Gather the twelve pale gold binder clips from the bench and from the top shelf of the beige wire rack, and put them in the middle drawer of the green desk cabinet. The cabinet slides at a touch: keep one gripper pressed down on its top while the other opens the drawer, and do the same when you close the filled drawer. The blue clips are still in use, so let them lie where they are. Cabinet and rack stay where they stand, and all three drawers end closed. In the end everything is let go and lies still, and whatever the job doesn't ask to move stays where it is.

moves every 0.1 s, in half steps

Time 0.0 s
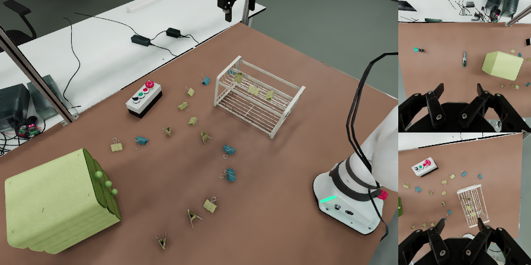C556 R533588413510599497581494558088e607530330 L340575236503600503572496569089e416531149

R485512484499496504462 L515516516
R469524468496492505462 L529532532
R443544441494484511464 L553560558499500502460
R430552428494478517475 L565572568499500502460
R422560416492472523485 L572582577499500502460
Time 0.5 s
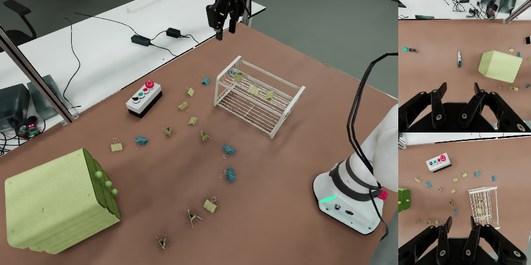C556 R520597400502600493572504569052e608529328 L352587248503600502573496569071e418531151

R423562414491468524500 L573584580499498502460
R418564415492466527500 L571586581499498504460
R416564414494466530500 L572586584499500504460
R417564412495464532500 L572584584499500502460
R419562413496462535500 L571584581497500501464
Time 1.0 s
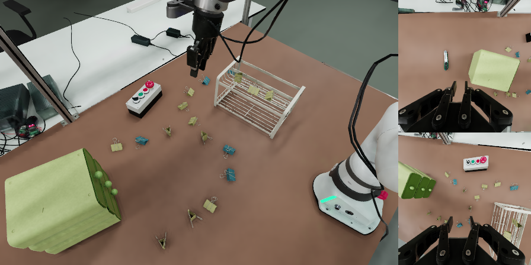C556 R498614378481597483542524588050e609529324 L372610270502600501573498569022e418534159

R416564414498462535500 L571586581497500501474
R416562414500462536500 L570586583499498504484
R414562415502462537500 L559578572499498502494
R416564416503464539500 L552572562
R416564416505466540500 L535552545
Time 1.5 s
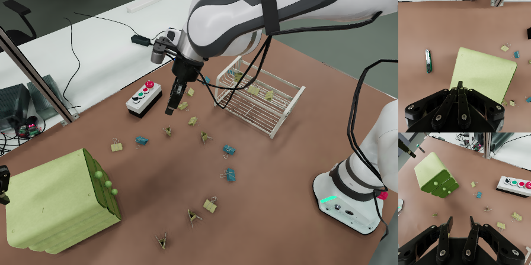C556 R476630355458587473500529596050e603530323 L388631288501600500572499569000e415542172

R416562414507468539500 L524540532
R412560415510470538500 L515528518
R411562417510472538500 L508524514
R412562419510474538500 L504518508
R412560419509476535500 L501514504
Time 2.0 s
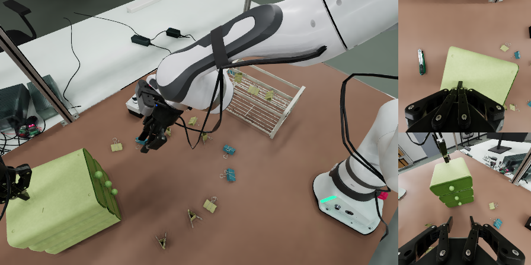C556 R455647332440573466465515593050e586537324 L391638291501600500572499569000e415545176

R418554428508482531500 L499506502
R423550436509486527500
R437542450508490520500
R445536457505492517500
R459524472505496510500
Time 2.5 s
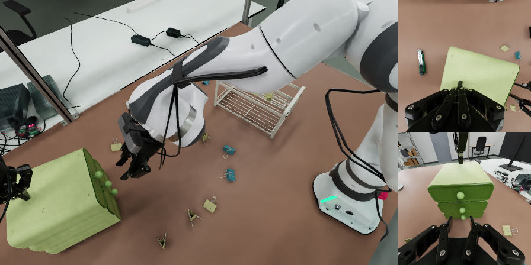C556 R439659317432563462453502588050e571547327 L391639292501600500572500569000e415545177

R468520484502498507500
R484510492
R494502498
hold
hold
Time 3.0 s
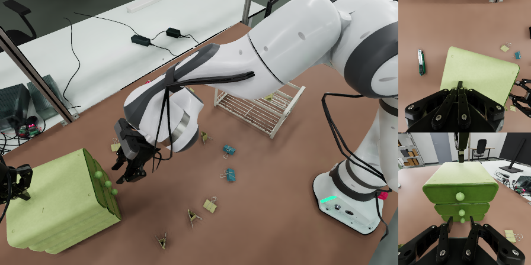C556 R436661316431561462452501588050e568550327 L391639292501600500572500569000e415545177

hold
hold
hold
hold
hold
hold
hold
L500506500
L500506500
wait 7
L501504498
L501510498
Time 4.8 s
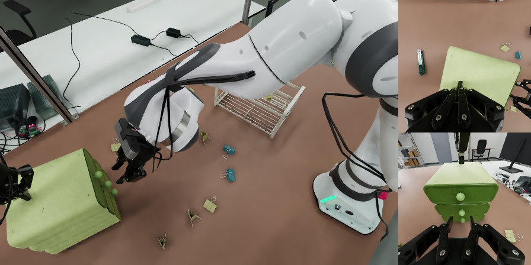C556 R436661316431561462452500588050e568550327 L391640291501600500572500569000e415545177

L500516500
L499514502
L499514502
L499518502
L499520502
L499520502
L499520502
L499518502
L499518502
R489508496 L499518502
R480516491 L499518502
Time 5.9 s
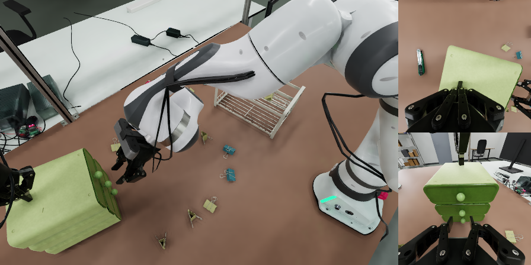C556 R435661315431561462452501588050e567551327 L392641291501600500572500569000e415545177

R471526487 L499516502
R469532486 L499516502
R468526488 L499516502
R470522489 L499516502
R479516492 L499518502
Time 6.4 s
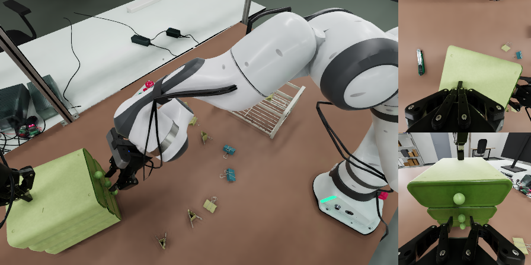C556 R428667311431561462452501588050e561557327 L392641291501600500572500569000e415545177

R485514495 L499518502
R492508499503500499460 L499518502
R495504502503500499460 L499518502
R497502501501500498460 L499518502
R497502501500500500463 L499518502
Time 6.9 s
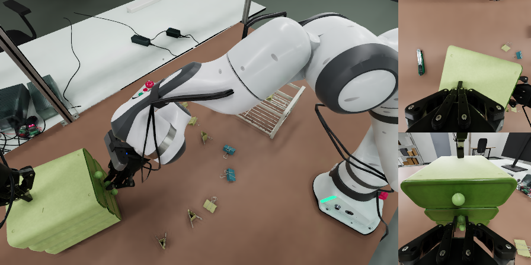C556 R427668311431562462452500588024e560559326 L392641291501600500572500569000e415545177

R497502501500500500474 L499518502
R497502501500500500478 L499518502
R497502501500500500478 L499518502
R498502499500500500478 L499518502
L499518502
L499518502
L499518502
L499518502
R511502506 L499518502
R519502511 L499518502
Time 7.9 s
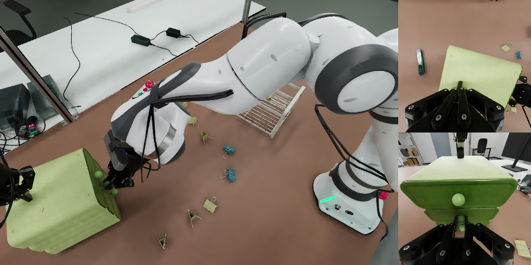C556 R427668311431561462452500588022e560558326 L392641291501600500572500569000e415545177

R534502519 L499520502
R542502524 L499520502
R555502531 L499520502
R564502534 L499520502
R575500540 L499520502
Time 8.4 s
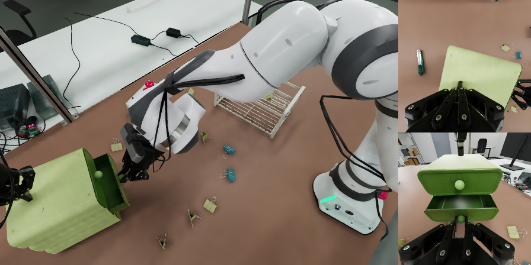C556 R439668318431561462452500588022e566552329 L391641292501600500572500569000e415545177

R579500541 L499518502
R575500540 L499518502
R570500536 L500518500
R554500526 L500520500
R546500521 L500520500
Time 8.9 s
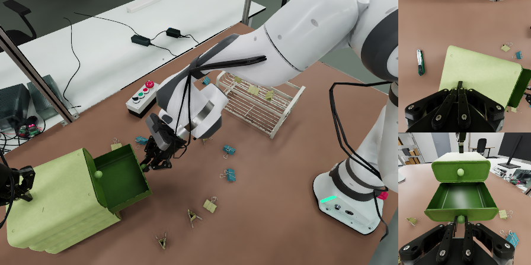C556 R455668327431561462452500588022e575545331 L391641292501600500572500569000e415545177

R531500514 L500520500
R528500512 L500518500
R521500508 L500518500
R519500507 L500518500
R512500502 L500518500
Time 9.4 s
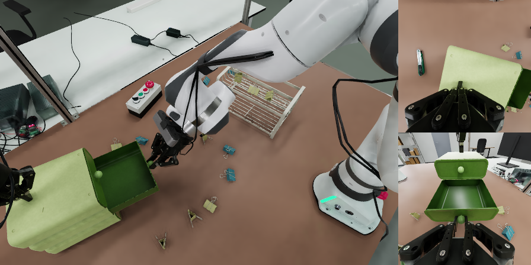C556 R460668329431561462452500588022e578543331 L391641292501600500572500569000e415545177

R508500501 L500518500
R504500499 L500518500
R504500499 L500518500
R504500499 L500518500
R504500499 L500518500
R503500499 L500518500
L500518500
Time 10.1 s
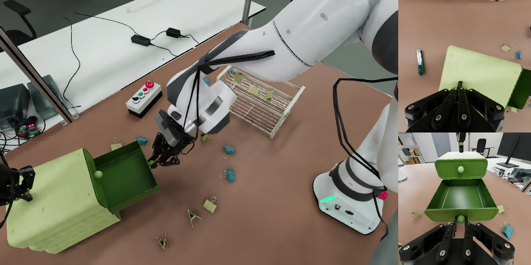C556 R460668330431561462452500588022e578542331 L391641292501600500572500569000e415545177

L500518500
R501498498500500500524 L500518500
R503498499500500500524 L500518500
R504496499500500500524 L500518500
R501492504500500500515 L500518500
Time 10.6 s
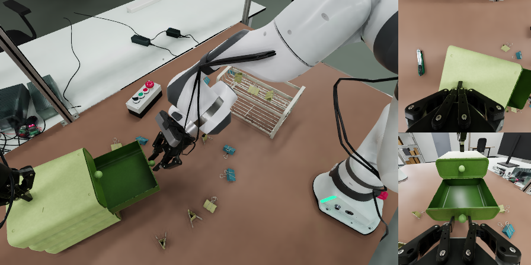C556 R461668329431562462452501588043e579542331 L391641292501600500572500569000e415545177

R513484524501502498506 L500520500
R527480542500502494500 L500520500
R539482585498508482516 L500520500
R541488611496512475515 L500520500
R536504630497516467513 L500518500
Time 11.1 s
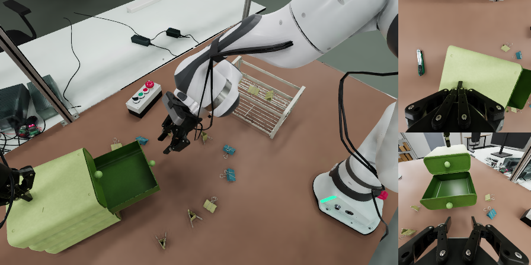C556 R469666349437570467460507591060e584539332 L391641292501600500572500569000e415545177

R531508632497518463500 L500518500
R527512636498522459500 L500518500
R527514637499524457500 L500518500
R527518637502528458500 L500518500
R524516639503530456500 L500518500
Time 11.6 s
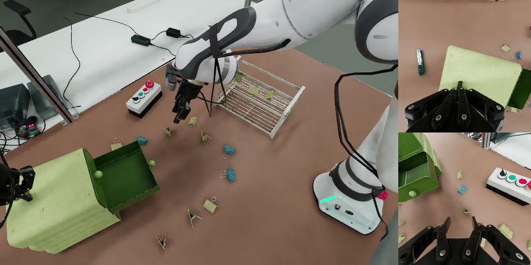C556 R478669384459589479487518598061e580544339 L391641292501600500572500569000e415545177

R524516639507530458500 L500518500
R525514641507530458500 L500518500
R525516643509530463500 L500516500
R525518641511530464500 L500516500
R523520630511526470500 L500516500
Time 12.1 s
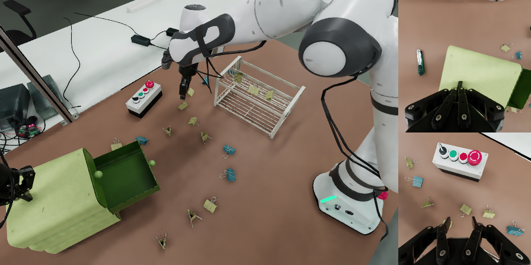C556 R485674420487599493520510598061e569557347 L391641292501600500572500569000e415545177

R519518618511522474500 L500518500
R516520597509516482500 L500518500
R514522584507512486500 L500518500
R507524551503508491500 L500518500
R504524531502504494500 L500518500
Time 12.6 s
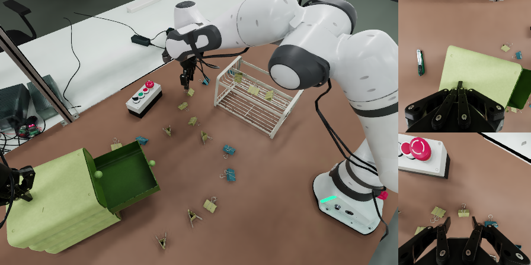C556 R489681440499600499532501595061e563571355 L391641292501600500572500569000e415545177

R500512511 L500518500
R500502506 L500518500
R499494504 L500518500
R499496502 L500518500
L500518500
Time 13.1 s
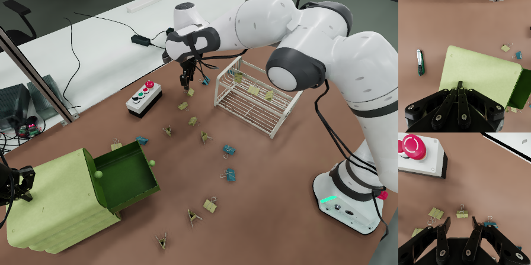C556 R489682441500600499532501595061e562573356 L391641292501600500572500569000e415545177

L500518500
L500520500
L500520500
R502514501 L500520500
R504530499 L500518500
R504544501 L500518500
R499544502 L500518500
